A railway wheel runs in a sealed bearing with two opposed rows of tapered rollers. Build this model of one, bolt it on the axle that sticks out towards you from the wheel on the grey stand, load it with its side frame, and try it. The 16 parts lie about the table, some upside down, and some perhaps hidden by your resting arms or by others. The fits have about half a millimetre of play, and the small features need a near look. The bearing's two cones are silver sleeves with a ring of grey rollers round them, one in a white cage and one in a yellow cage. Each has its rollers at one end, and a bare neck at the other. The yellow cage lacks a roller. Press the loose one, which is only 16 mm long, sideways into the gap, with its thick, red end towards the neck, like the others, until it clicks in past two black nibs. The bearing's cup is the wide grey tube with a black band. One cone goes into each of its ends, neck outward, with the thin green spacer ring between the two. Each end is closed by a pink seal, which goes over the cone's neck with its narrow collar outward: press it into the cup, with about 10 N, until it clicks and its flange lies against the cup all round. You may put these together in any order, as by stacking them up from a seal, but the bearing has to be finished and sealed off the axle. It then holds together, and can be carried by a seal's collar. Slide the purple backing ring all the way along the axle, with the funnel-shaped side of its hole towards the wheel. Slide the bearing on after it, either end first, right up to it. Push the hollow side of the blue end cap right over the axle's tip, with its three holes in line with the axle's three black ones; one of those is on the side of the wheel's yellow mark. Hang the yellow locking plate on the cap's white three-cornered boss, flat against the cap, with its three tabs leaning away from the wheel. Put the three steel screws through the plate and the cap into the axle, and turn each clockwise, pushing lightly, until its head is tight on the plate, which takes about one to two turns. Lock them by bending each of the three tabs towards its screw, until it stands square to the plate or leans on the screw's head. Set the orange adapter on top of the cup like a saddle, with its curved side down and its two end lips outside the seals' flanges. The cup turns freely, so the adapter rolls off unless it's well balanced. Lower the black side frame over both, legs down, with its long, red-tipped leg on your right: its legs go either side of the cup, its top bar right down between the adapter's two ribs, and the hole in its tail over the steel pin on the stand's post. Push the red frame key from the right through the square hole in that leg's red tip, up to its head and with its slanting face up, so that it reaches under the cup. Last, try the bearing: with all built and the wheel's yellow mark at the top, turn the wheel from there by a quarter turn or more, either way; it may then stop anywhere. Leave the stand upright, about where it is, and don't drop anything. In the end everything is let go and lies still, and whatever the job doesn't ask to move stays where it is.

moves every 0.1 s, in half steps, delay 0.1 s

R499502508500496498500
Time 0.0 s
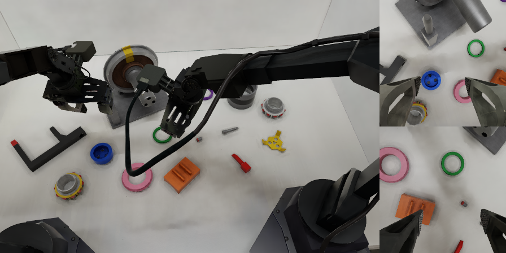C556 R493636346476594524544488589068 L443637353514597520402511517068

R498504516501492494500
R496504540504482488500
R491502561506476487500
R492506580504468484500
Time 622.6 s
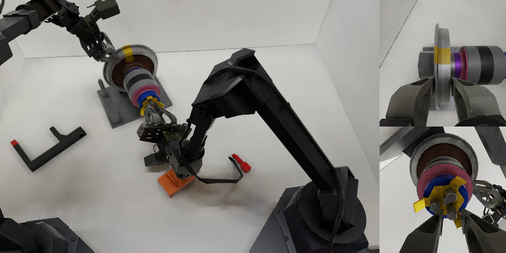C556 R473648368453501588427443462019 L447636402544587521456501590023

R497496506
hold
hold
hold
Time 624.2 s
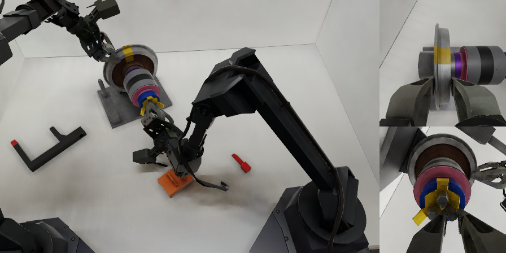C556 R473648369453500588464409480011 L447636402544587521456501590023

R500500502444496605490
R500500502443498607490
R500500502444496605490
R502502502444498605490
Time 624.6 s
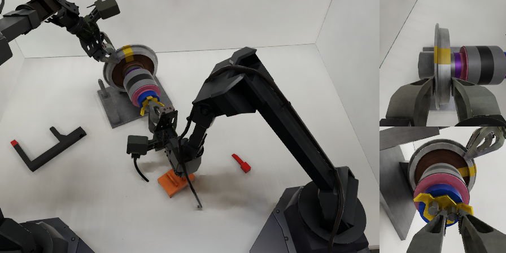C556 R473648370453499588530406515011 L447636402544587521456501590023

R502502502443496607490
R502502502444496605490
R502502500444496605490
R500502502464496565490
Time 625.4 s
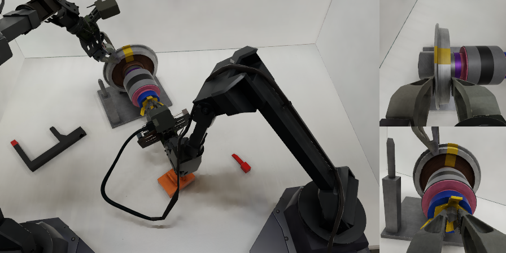C556 R473648370454498589589504546011 L447636402544587521456501590023

R500502502446496603490
R500502502446494603490
R500502502446494603490
R498502500446494603490
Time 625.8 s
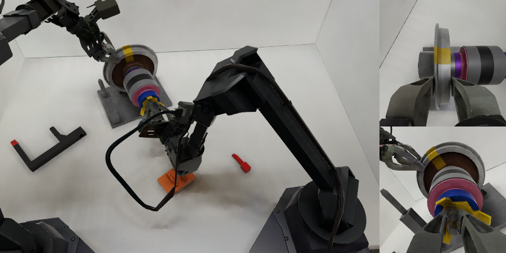C556 R473648370454499589566566535011 L447636402544587521456501590023

R498502500446494603490
R500502500446496601490
R500504500446496601490
R498502500448496601490
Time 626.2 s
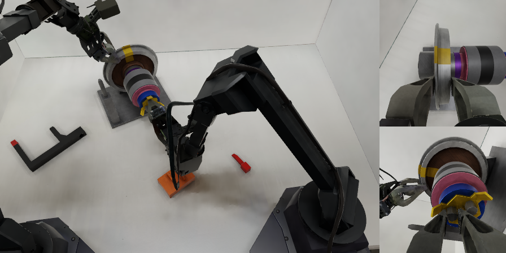C556 R472648370455500589505600503011 L447636402544587521456501590023

R500502500448496601490
R498502500468496562490
R500504500488498523490
hold
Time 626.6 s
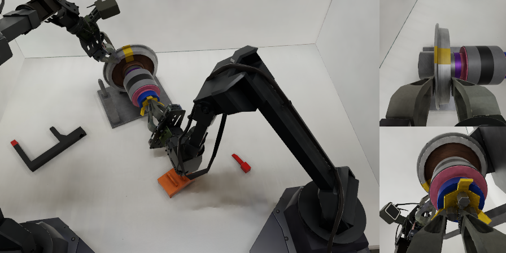C556 R472648370454500589455586477011 L447636402544587521456501590023

hold
hold
hold
hold
hold
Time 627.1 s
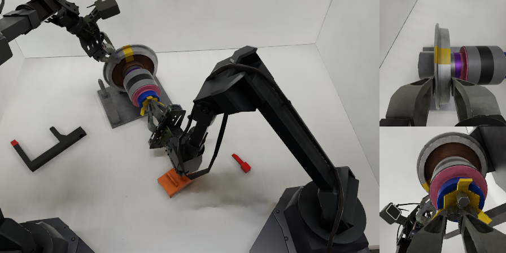C556 R472648370454500589455586477011 L447636402544587521456501590023

R500502500
R500498498
R500500500500500500514
R500500500500500500508
R500498498500500500505
hold
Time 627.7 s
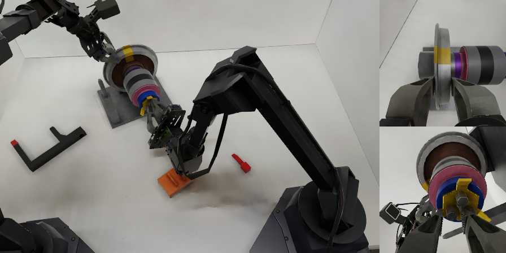C556 R472648370454500589455586477019 L447636402544587521456501590023

hold
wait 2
R503498494500500500507
R507498491500500500507
R508500485
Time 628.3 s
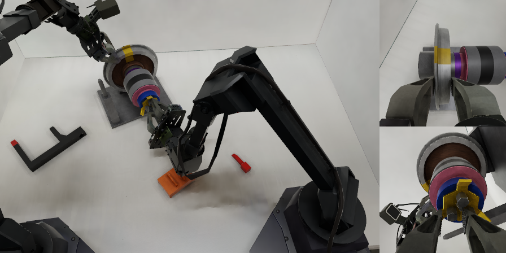C556 R472648370454500589455586477024 L447636402544587521456501590023

R507498481
R505496479
R503496482
R502494488518500464500
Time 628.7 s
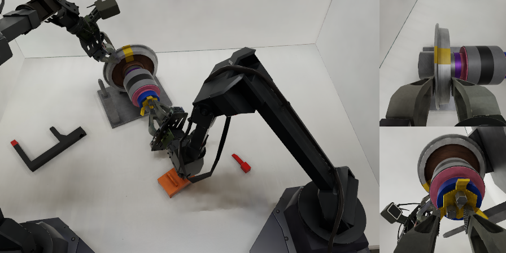C556 R474649368454500589455586477026 L447636402544587521456501590023

R500494490537502429500
R499494492548502410500
R497492491549500406500
R499492494549500406500
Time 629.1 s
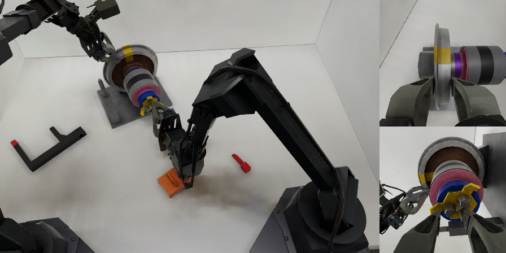C556 R474649368455500589497600498026 L447636402544587521456501590023

R499494494549500406500
R499494494549500406500
R499490496549502406500
R499492494549502406500
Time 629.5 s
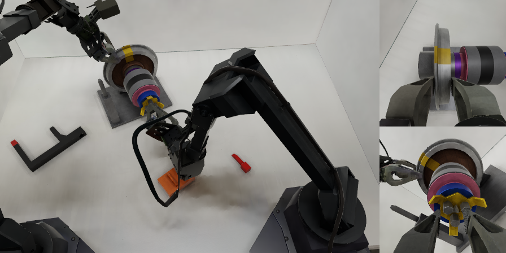C556 R474649368454500589554579528026 L447636402544587521456501590023

R499492494549502406500
R497490493549500406500
R497490493549500406500
R497490493531500444500
